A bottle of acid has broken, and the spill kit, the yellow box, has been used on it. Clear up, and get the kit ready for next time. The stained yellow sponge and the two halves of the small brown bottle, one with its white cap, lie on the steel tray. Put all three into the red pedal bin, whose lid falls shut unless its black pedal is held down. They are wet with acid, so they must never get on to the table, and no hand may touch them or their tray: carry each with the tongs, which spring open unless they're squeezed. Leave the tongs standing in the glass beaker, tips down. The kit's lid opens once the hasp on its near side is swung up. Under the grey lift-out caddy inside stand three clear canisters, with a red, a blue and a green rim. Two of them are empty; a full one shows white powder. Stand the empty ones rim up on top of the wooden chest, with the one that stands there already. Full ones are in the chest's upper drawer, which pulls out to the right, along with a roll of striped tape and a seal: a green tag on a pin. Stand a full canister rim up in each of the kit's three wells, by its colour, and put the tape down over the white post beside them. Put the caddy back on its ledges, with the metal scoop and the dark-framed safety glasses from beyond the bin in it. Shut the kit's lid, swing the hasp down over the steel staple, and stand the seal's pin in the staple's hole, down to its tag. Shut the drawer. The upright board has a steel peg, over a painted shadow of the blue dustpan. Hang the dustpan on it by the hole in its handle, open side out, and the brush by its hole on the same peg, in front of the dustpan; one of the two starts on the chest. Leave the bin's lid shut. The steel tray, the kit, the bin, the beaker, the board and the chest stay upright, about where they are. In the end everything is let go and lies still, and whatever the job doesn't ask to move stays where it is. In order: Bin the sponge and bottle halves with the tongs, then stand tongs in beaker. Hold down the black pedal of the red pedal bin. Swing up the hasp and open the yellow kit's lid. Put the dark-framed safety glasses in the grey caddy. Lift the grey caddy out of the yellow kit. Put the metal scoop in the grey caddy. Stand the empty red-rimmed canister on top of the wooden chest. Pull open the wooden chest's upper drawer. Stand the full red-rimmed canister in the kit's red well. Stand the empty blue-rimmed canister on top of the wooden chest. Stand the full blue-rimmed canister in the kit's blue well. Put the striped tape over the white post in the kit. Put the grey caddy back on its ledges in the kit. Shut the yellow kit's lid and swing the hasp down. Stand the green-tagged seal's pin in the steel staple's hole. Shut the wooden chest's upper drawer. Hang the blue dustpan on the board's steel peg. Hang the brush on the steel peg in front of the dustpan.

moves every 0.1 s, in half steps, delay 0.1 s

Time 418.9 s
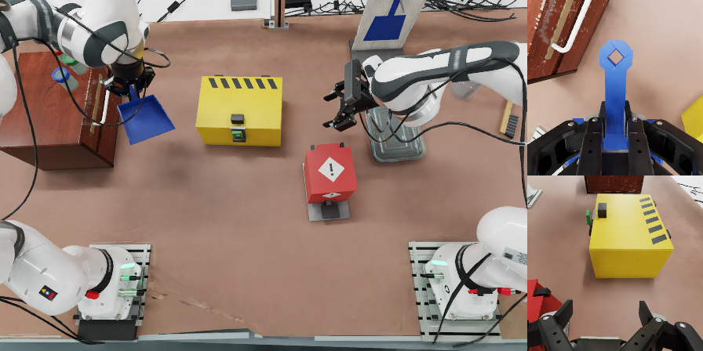C571 R535720376430571505508501600089e647605311 L400696378469595493580529552021e377590278

L563526470506482504490
L566526467505482502490
L566528462506480499490
L573530454506476499490
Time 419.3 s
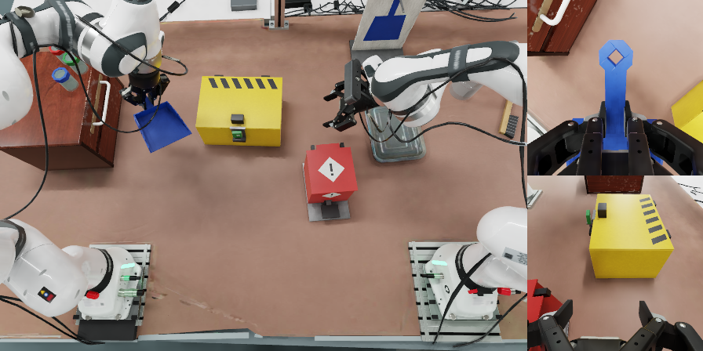C571 R535720376430571505508501600089e647605311 L411699372469595492574529560021e380591278

L560526463507480501490
L563528461508480498490
L566530458510478497490
L574532451511476495490
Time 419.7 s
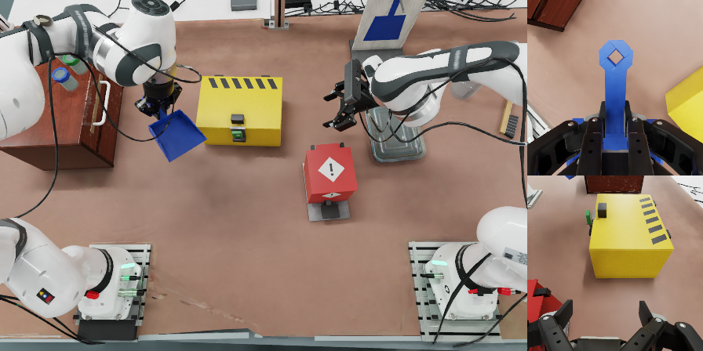C571 R535720376430571505508501600089e647605311 L419701365471595490569528567021e381591277

L560528463511482495490
L562528458511480495490
L562528453512478492490
L569530445513476491490
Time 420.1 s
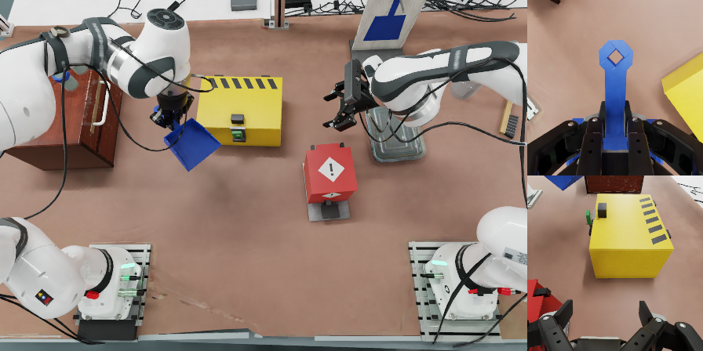C571 R535720376430571505508501600089e647605311 L428705359473596489562526574021e382591276

L555524454512480492490
L557522449513480491490
L558520446513478491490
L565520438514476488490
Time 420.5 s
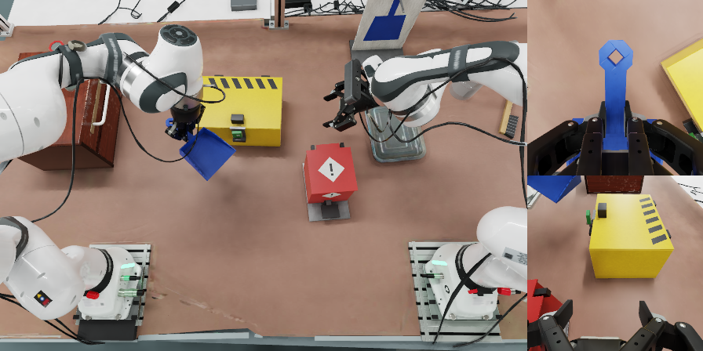C571 R535720376430571505508501600089e647605311 L438709351477597489554522581021e383591275

L553514449513480491490
L553514446513480491490
L554514443512476489490
L562518437514474488490
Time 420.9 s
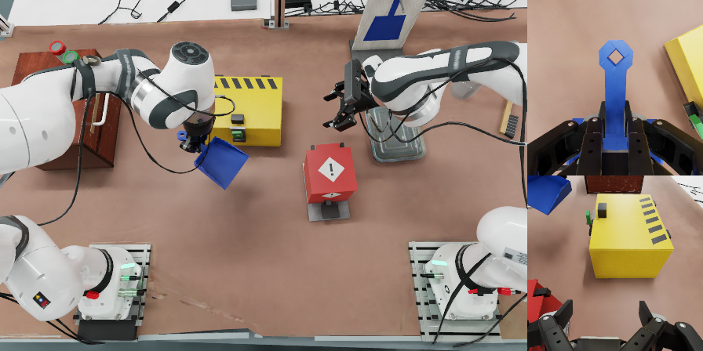C571 R535720376430571505508501600089e647605311 L447712343481598489547518586021e384591273

L550514448512480489490
L551514445512480489490
L554514443512478489490
L562516437514474488490
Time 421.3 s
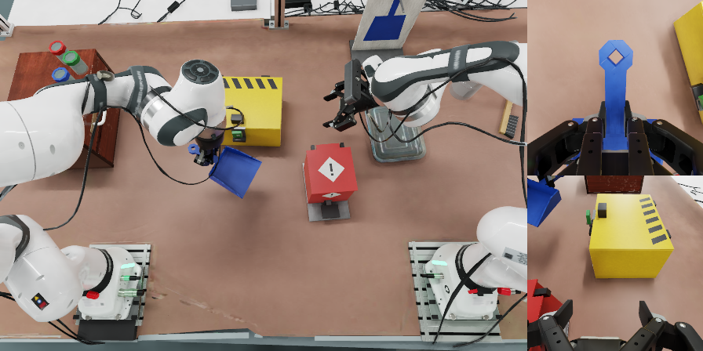C571 R535720376430571505508501600089e647605311 L456715335486599491539514591021e385590272

L550514448512478489490
L552514447512478489490
L553516446512476487490
L561518440512474487490
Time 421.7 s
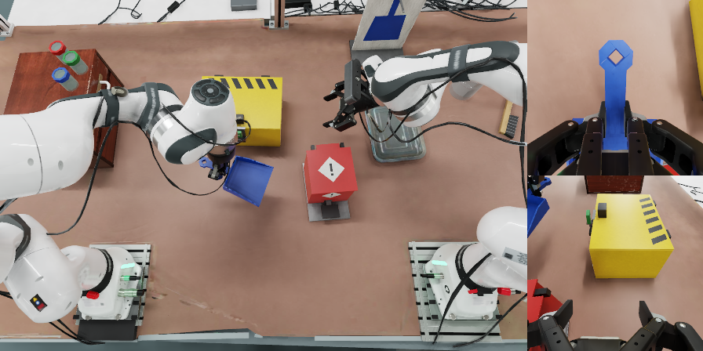C571 R535720376430571505508501600089e647605311 L463717328489599493531510595021e386590271

L551516450511480490490
L553524449509480491490
L555534450510478488490
L564546445510476488490
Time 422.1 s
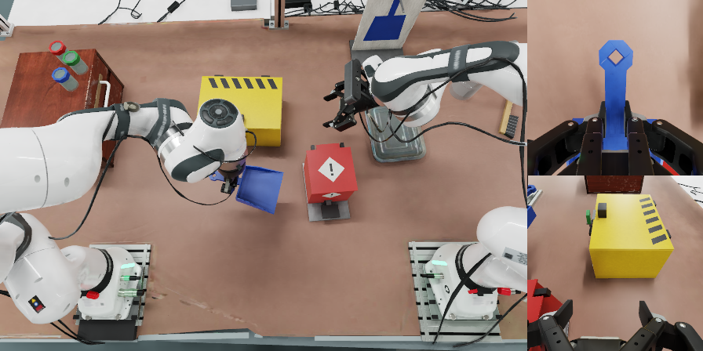C571 R535720376430571505508501600089e647605311 L471719320493600496521506598021e387591269

L551542459507482492490
L541560466505486493490
L534576478505488493490
L530588485506488495490
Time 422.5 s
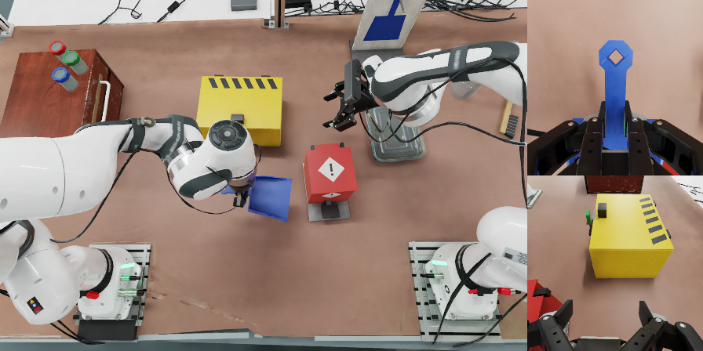C571 R535720376430571505508501600089e647605311 L478726313497600497513503599021e392592271

L521600489506492495490
L516606492507496496490
L512582496505498497490
L508574498506498499490
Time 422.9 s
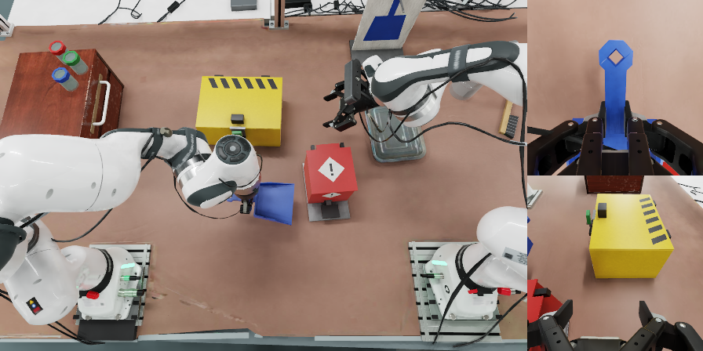C571 R535720376430571505508501600089e647605311 L480740312498600497510504599021e399595276

L508566503508500498490
L509546504507500496490
L511544504507500496490e538518501
L511542504507500496490e538518496
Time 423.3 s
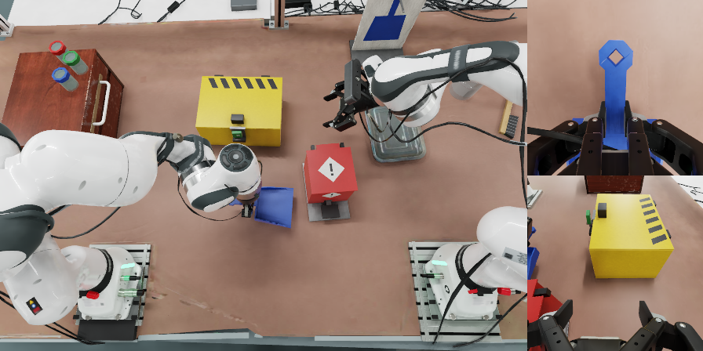C571 R535720376430571505508501600089e647605311 L479748312498600497509504600021e404598280

L512534501507500496490
L514534497504500496490
L513532498
L513530503
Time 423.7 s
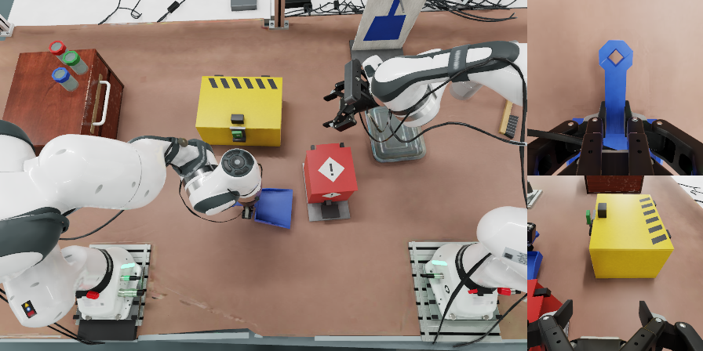C571 R535720376430571505508501600089e647605311 L479752312497600498509502600021e408600280

L513530503
L514528502
L514524502e529514490
L516522501e529514487
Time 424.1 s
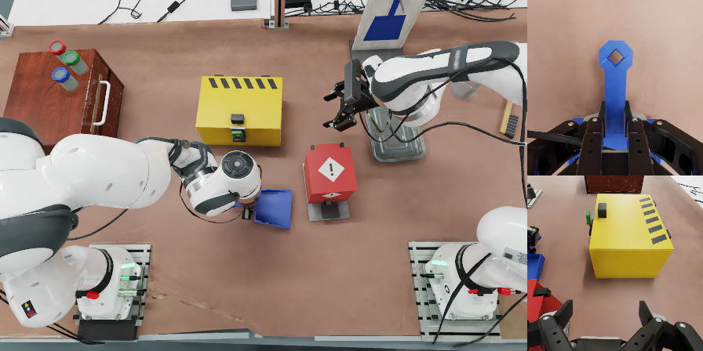C571 R535720376430571505508501600089e647605311 L479755312497600498508503600021e410601281

L516522501504502496490
L516516501504502496490
L515514504504502496490
L514510506504502496490
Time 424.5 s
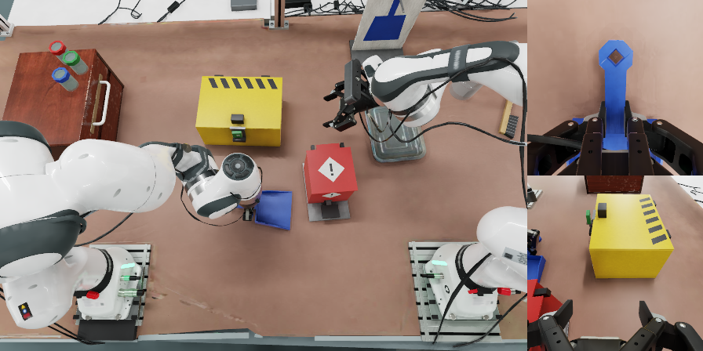C571 R535720376430571505508501600089e647605311 L479757311497600498508503600021e412602280

L514508506504502496490
L513506504504502496490
L513506504504502496490
L512506501
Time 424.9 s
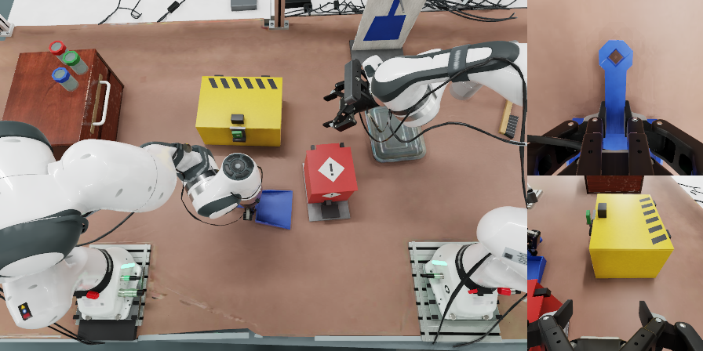C571 R535720376430571505508501600089e647605311 L480757312499600499509501600021e413603280

L506506499
L504504500
hold
hold
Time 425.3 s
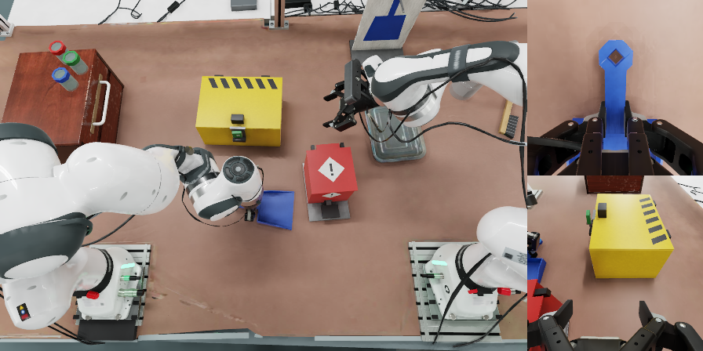C571 R535720376430571505508501600089e647605311 L481758312499600500509500600021e414603280

hold
hold
hold
hold
L497498499500500500534
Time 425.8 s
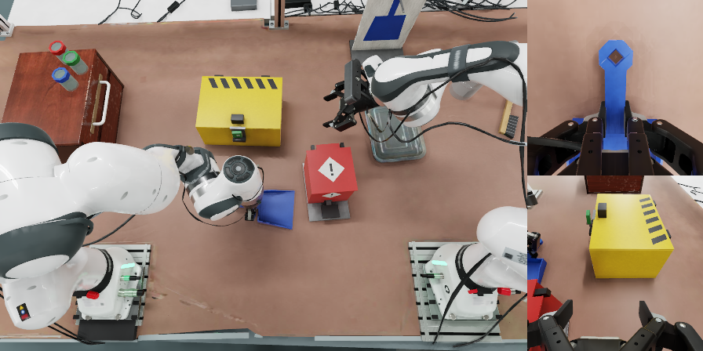C571 R535720376430571505508501600089e647605311 L481758312500600500509500600021e414603280

L497498499500500500534
L497498499500500500534
L497498499500500500523
L497498499500500500510
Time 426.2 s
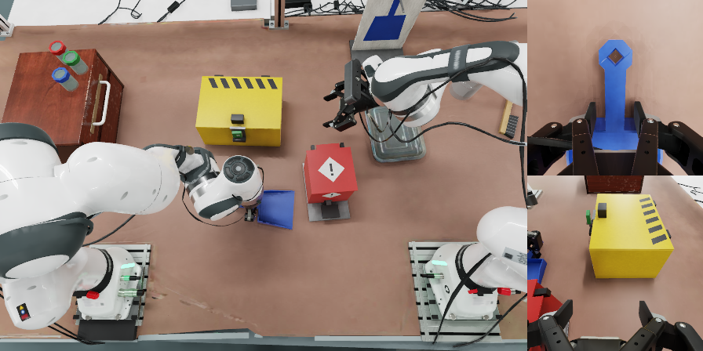C571 R535720376430571505508501600089e647605311 L481758312500600500509500600055e414603280

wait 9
L497472499
L497444499
L496416500498502501500
L490394498
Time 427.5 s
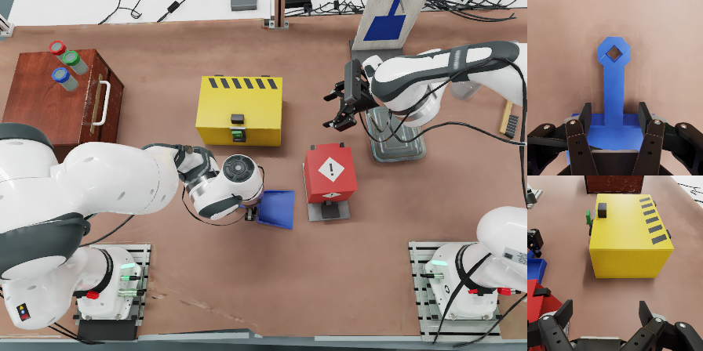C571 R535720376430571505508501600089e647605311 L482756312500600500509500600055e412602279

L486400498499504503500
L476406505499512503500
L463418512501520502500
L449436523502532504500
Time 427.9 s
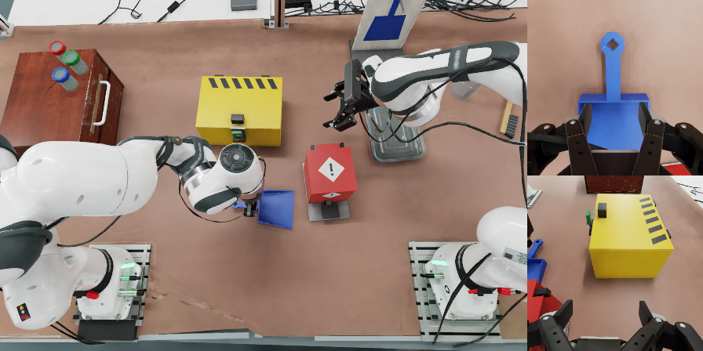C571 R535720376430571505508501600089e647605311 L482741313501600499514501599055e402596275

L439448531502542504500
L433456536502548504500
L431460537502552504500
L431460537500552504500
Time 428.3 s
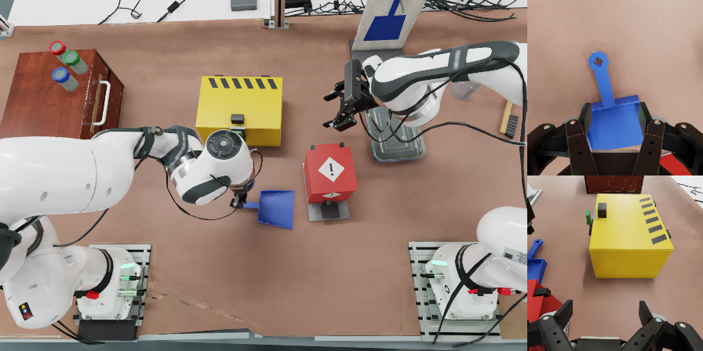C571 R535720376430571505508501600089e647605311 L475734318500600500537500593055e395593273

L432458534499554503500
R487490488501496493467 L435456535501554502500
R475480477502492486467 L437456534501554502500
R456466462502486472468 L438456532501550502500
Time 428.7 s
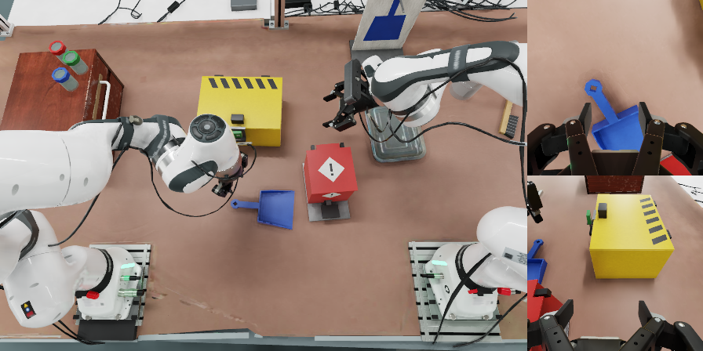C571 R534720375430571504507501600071e644604309 L467729324500600500561500579055e388591271

R446454451505484462484 L438458529501548502500
R458458461509486460500 L450466521501538502500
R463452463512488453500 L450468521502538504500
R467450461512486453500 L449468523502540504500
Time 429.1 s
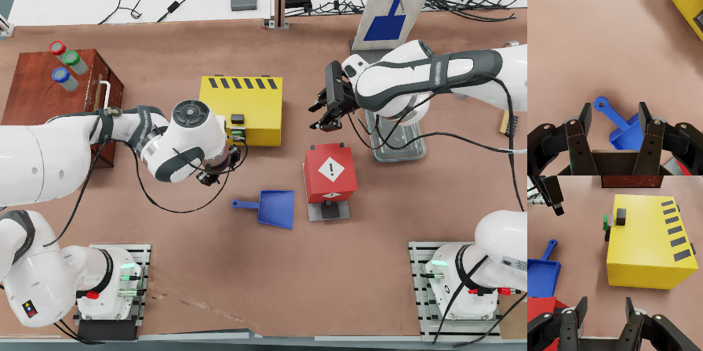C571 R525715368438579498498502600055e634599303 L461725328501600500576500565055e383590270

R474456471509488460500 L454470523502536504500
R469452469510488461500 L449468528502536504500
R465454466507488461500 L446466530502540504500
R469460471505490466500 L451470527504534504500
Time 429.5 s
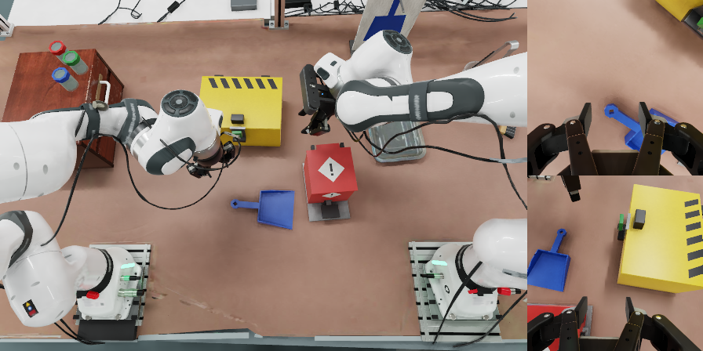C571 R518708360458591497489499599055e622594292 L456722332501600499588500547055e379589269

R461462463504490464500 L449468528504536504500
R457464459505490462500 L447466529504540504500
R460470464503492467500 L452468524502536504500
R448478455501496466500 L449466528502536504500
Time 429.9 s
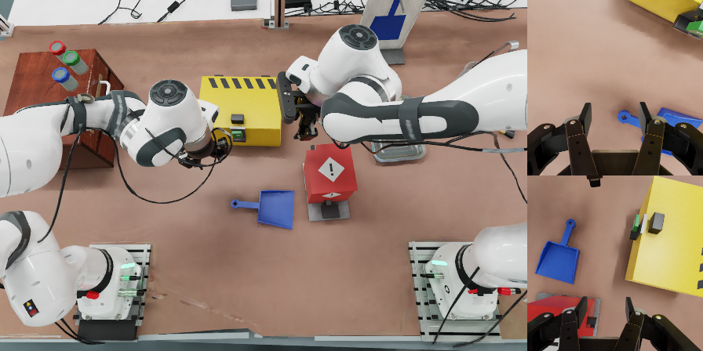C571 R512704354474597498484498599055e619594291 L451719335501600499595499532055e376589268

R443490450500498464500 L446466530504538503500
R447500457497500468500 L451468527504536504500
R438510453494502467500 L444464531504536504500
R437520451495506464500 L436460532503538505500
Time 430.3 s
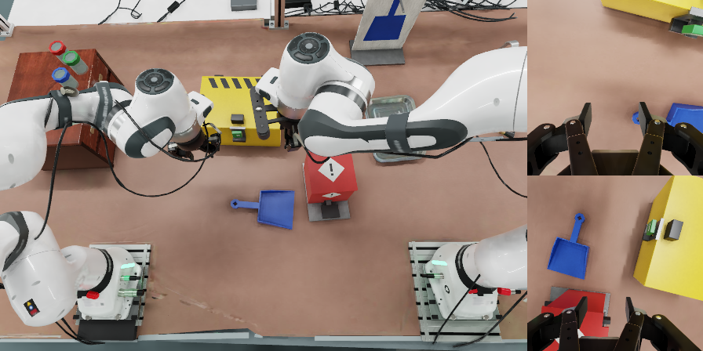C571 R505700343494600500482499598055e612598294 L445715340501600499599499512055e372589266

R442522456495506469500 L436460532503534505500
R441530454496508470500 L424456536504528503500
R445534454498512470500 L416452538504524503500
R448538455499514467500 L407450538504522503500
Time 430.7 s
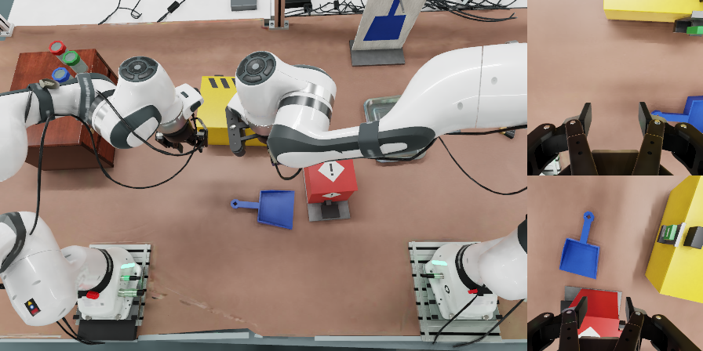C571 R499701335509600499486502599055e603603300 L438711344501600499600499497055e368589265

R457530468499510476500 L426460526504514504500
R454534467499512476500 L422460524504508504533
R456536466501514475500 L419462521503506505533
R455540460501516470500 L407460525503504505532
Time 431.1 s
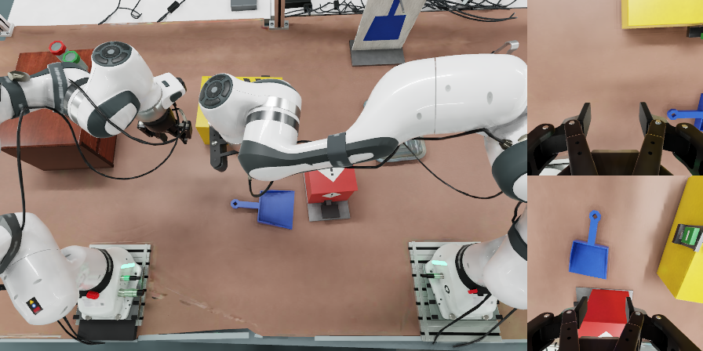C571 R493705328522598498492503600055e592612302 L428706348501600499599498490064e362589262

R459536467502512477500 L420466520502502504517
R456542462502512477500 L417462522
R456546462502514477500 L412462522504498504500
R455550455503516474500 L403458525504494504500
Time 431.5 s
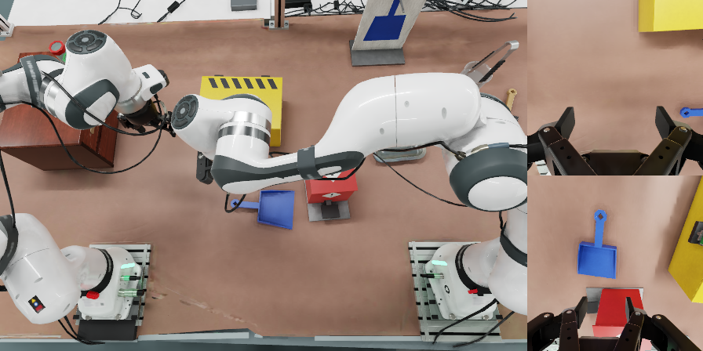C571 R489709321533594497499503600055e580621302 L417702351502600499599498489088e357589259

R459544467503512479500 L420464518504494504500
R461560471504510485500 L415462518503494505500
R465574475504510489500 L412460520503494505500
R471580479503510492500 L409460524503494505500
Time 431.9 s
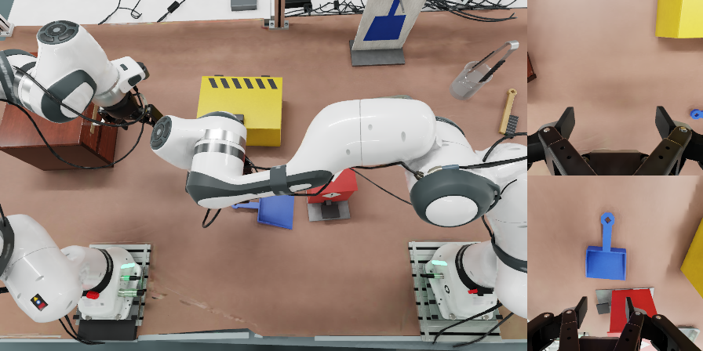C571 R484715314542591496505502600055e569633298 L406699354502600499600498492088e353590255

R479586486504508498500 L404456528503494505500
R485586492504504504500 L407454529503494505500
R488566499504502507500 L427458524503496505500
R496558502504500507500 L435462522504496507500
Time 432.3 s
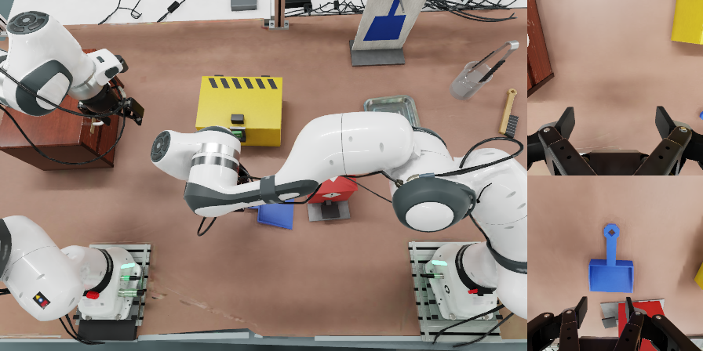C571 R480728311541591494510502600055e566640298 L394695357503600499600497496088e350591252

R504552503504500507500 L440466519504496507500
R508544503504500504500 L448470517504496507500
R513542503504498504500 L450470516504496507500e503500487
R513534503504498504500 L452472515502498508500e504500489
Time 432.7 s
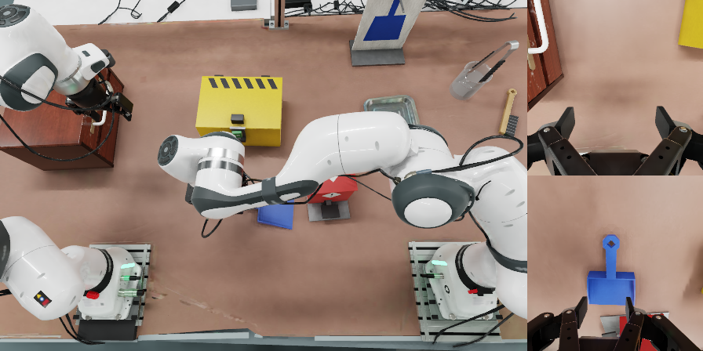C571 R479734311538592494511503599055e566640299 L390693359503600500600497497088e349592251

R513530503504498504500 L455472514502498508500
R514524502505498502500 L459472512502498508500
R514520502505498502500 L462472513502498508500
R514516502505496502500 L465474511502498508500
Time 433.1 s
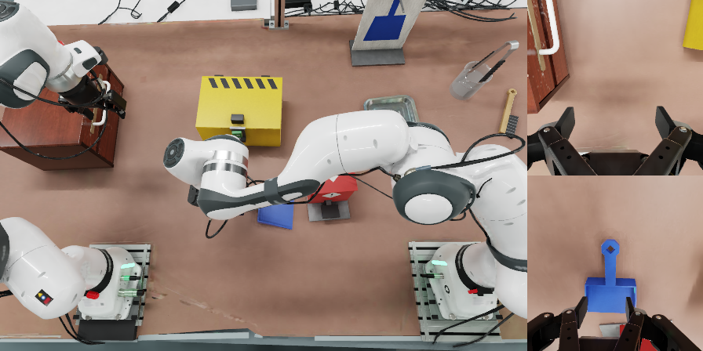C571 R479738311536593493511503599055e567640300 L386692359503600500600497498088e349592250

R514516502505496502500 L463474512502498508500
R515516504505498502500 L463476512502498508500
R515512504 L465478511502498508500
R515508504 L470480511502498508500
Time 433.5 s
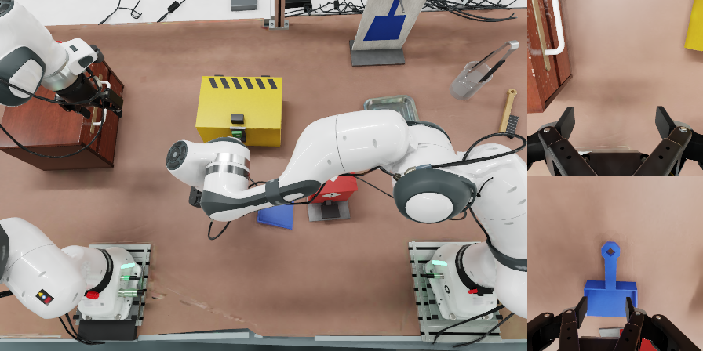C571 R478741311535594494511503599055e567640301 L384691360503600500600497499088e350592250

R515504504 L473480509502500508500
R514504502 L475480508502500508500
R513502500 L475480508502500508500
R511502499 L475482508502500508500
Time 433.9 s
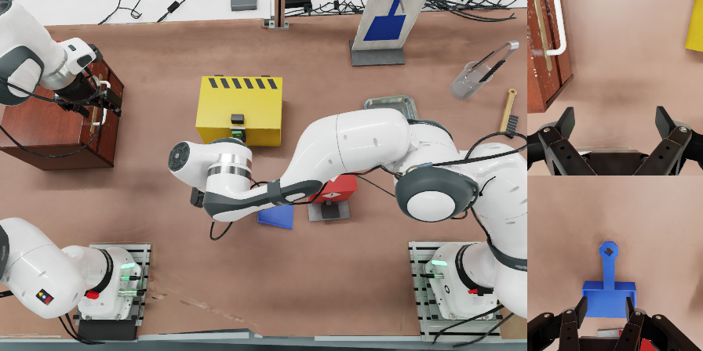C571 R480741311534594495510501599055e568639301 L383690360502600500600498499088e350592250

R506500499 L479484508503498505500
L487488505
L494494501
hold
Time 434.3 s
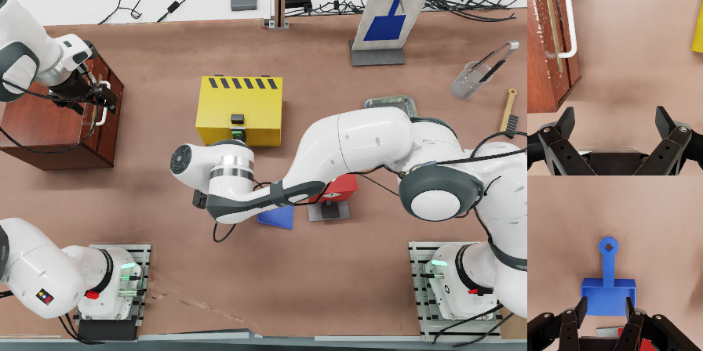C571 R481741311535594496510500600055e569637301 L380688361500600501600500499088e349592249

R496502502
R496502500 L504502498
R496502500 L504502498
R496502500 L504504498
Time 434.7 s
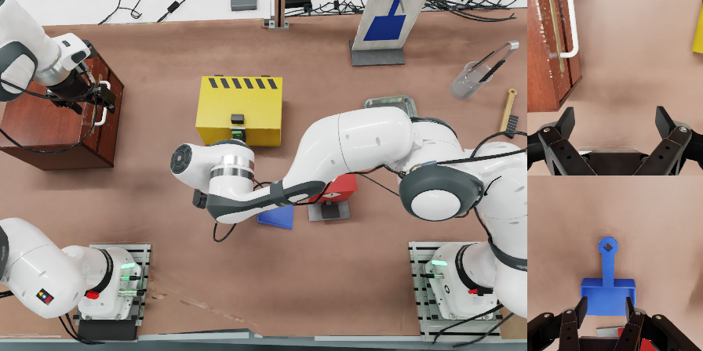C571 R481741312535594496510500600055e569637301 L380688361500600501600500500088e349592249

R496502500 L504502498
R496502500 L504502498
R496502500 L504502498
R496502500 L504502498
R496502500 L504502498
R496502500 L504504498
R496502500 L504502498
R496502500
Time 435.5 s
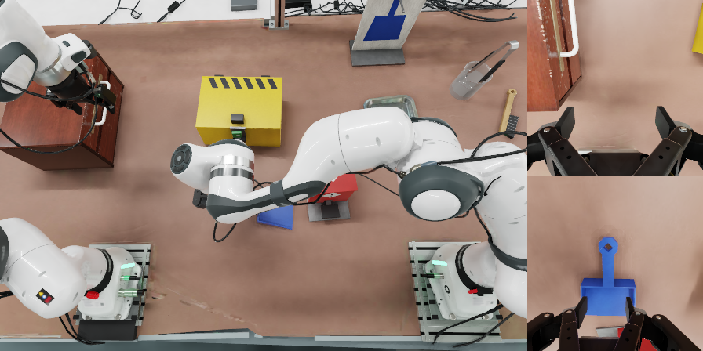C571 R481741312535594496510500600055e569637301 L380688361500600500600500500088e349592249

hold
hold
hold
hold
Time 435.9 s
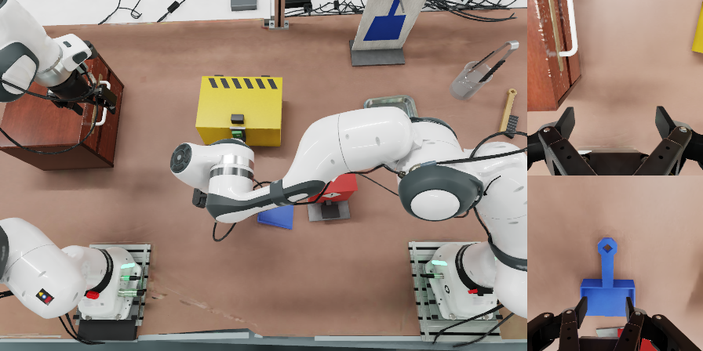C571 R480741312534594496510500599055e569638301 L381688361500600500600500500088e349592249

hold
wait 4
R500516500
R496534500
R494550501
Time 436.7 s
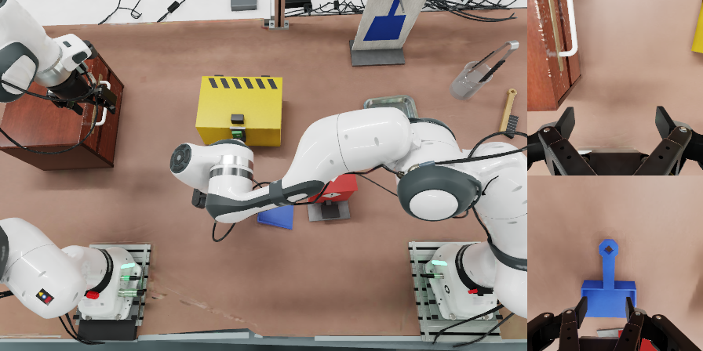C571 R480742311535594496510501600055e568639301 L381688361500600501600500500088e349592249

R492558502
R491560505
R491552505
R492536506
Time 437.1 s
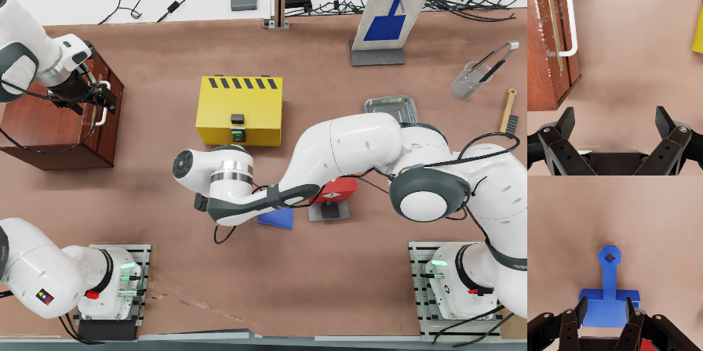C571 R480751311535593495510501600055e566643302 L381688361500600501600500500088e349592249

R494528505
R494522505
R496518504
R498520505
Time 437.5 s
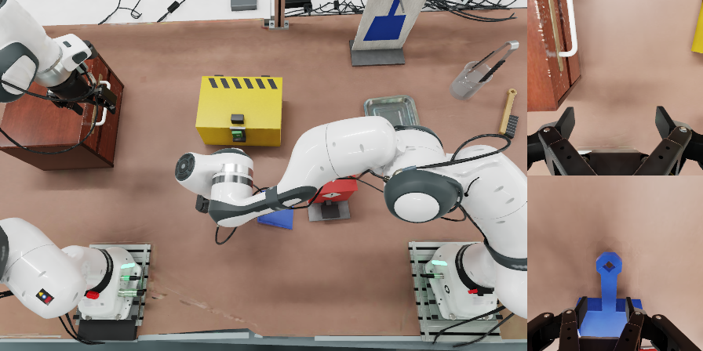C571 R480755311535593495510502600055e565646302 L381688361500600501600500500088e349592249

R500520504
R500518504
R502516504
R504516503
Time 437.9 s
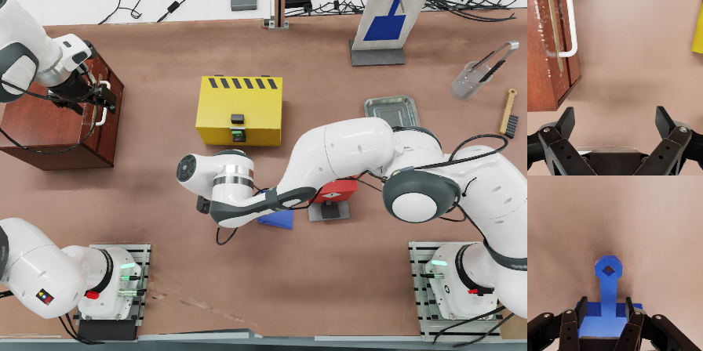C571 R480757311535593495510502600055e565647302 L381688361500600501600500500088e349592249

R502512504
R502508504
R502506504
R502504504
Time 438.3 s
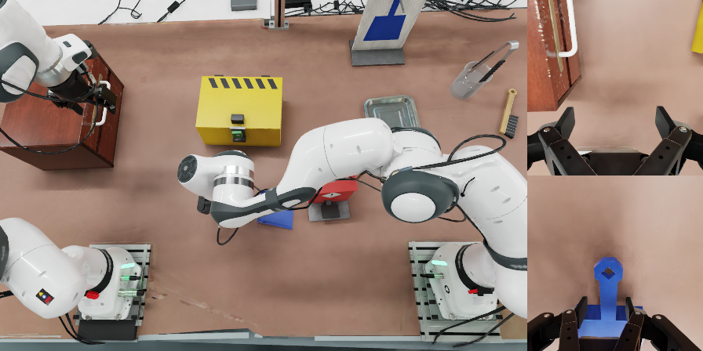C571 R480758311535593495510502600055e565647302 L381688361500600501600500500088e349592249

R502504504
R504502503
R505502502
R506498499
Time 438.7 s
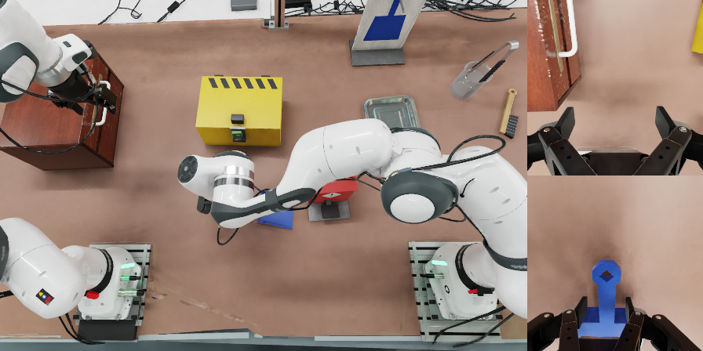C571 R479758311535594496510501600055e565647302 L381688361500600501600500500088e349592249

R506496499500500500460
R506494499500500500460
R504494500500500500460
R505492502500502500462
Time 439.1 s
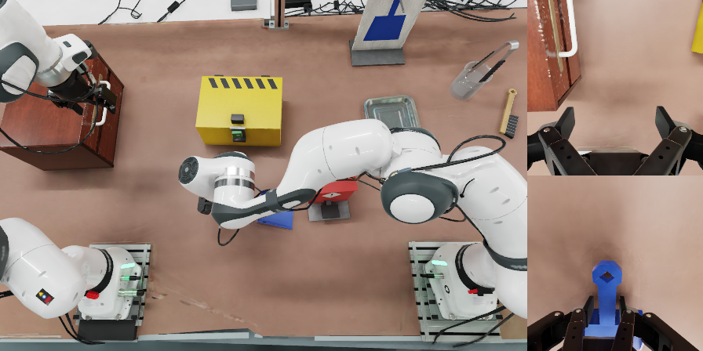C571 R480759311534594496509501600024e565647302 L381688361500600501600500500088e349592249

R505494502500502500477
R504494500500500500480
R502496499498500501480
R502498499498500501480
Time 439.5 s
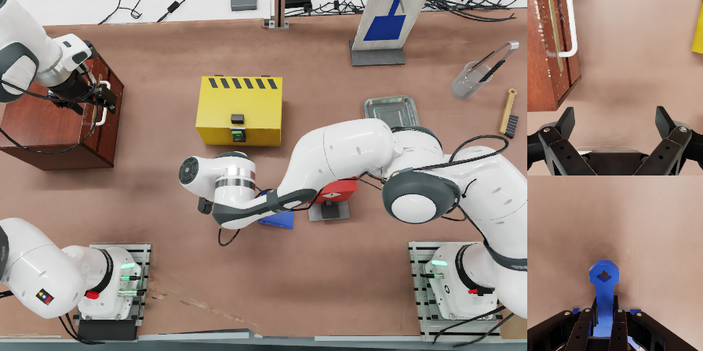C571 R480758311535594497510500600021e565646302 L381688361500600501600500500088e349592249

hold
hold
hold
R498500496
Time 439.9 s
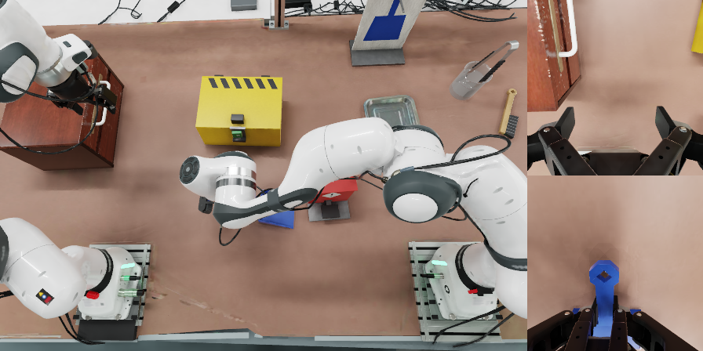C571 R481758312534594497510500600021e566646302 L381688361500600501600500500088e349592249

R497498495
R497498495
R497498495
R498500496
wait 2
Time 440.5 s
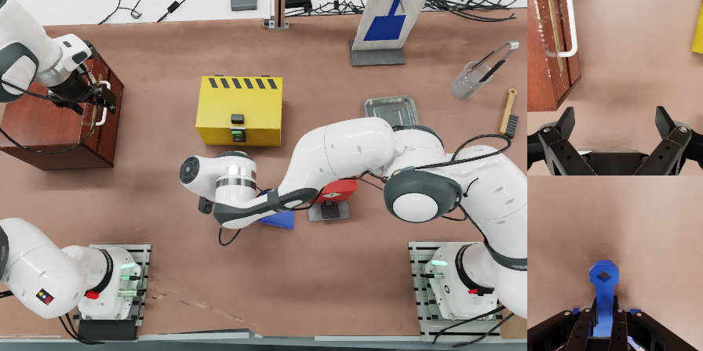C571 R480758311534594496510500600021e566645302 L381688361500600501600500500088e349592249

hold
R500472500
R500446500
R501402502
R505368502501502497490
R508344503499506494490
